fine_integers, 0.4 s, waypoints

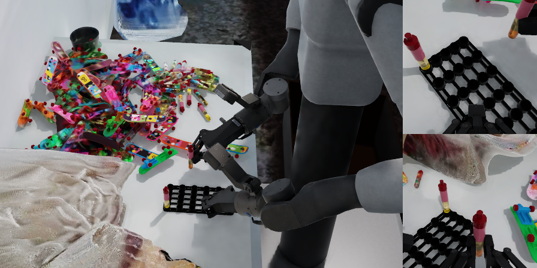R 287 0 65, 77 58 -27, 60 -80 0, 9. L 254 97 23, 60 -51 -61, -64 -76 0, 0. Camera 213 945 1010, 4 -74 -68, -100 -6 0
28698,-3,6531,-21227,-7120,-16052,930,25414,9728,2312,24168,-8809,11894,0

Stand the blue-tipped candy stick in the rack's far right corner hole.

29023,460,6219,-21471,-7191,-15758,0,25409,9737,2304,24238,-8830,11792,0
